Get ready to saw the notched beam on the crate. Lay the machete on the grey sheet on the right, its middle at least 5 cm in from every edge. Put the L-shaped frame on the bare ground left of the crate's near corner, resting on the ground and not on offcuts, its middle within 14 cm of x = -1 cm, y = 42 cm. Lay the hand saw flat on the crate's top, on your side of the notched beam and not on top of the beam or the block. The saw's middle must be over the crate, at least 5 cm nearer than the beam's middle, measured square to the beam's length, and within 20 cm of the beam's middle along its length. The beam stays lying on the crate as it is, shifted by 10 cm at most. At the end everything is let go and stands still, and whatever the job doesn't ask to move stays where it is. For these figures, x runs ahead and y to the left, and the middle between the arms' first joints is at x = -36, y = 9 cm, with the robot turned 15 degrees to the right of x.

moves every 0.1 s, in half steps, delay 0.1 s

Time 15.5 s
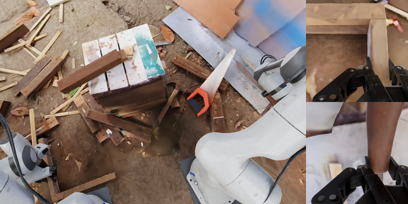C571 R655781362504600509416508446032e607625311 L371787240521584451408500461026e380619264

R503536504 L499538502
R506538506 L496540503
R509536509 L495542504
R511538513 L494542506
R513538514 L494544506
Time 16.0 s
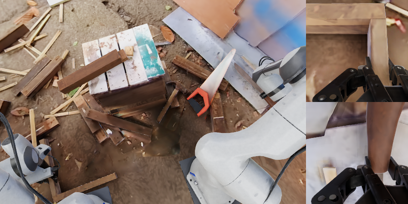C571 R653784360503600508416507446032e608626311 L371789239521584451408501461026e380621264

R513538514 L494542508
R513534514 L494540506
R512528516 L494536506
R512526516 L495534504
R512524516 L495532504
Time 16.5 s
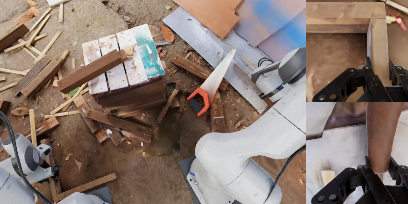C571 R654786360504600508416507446032e608628312 L371791240521584450408501462026e379623265

R513524514 L495530504
R511524513 L497530505
R510522510 L497528505
R510518507 L497522505
R507510504 L497516505
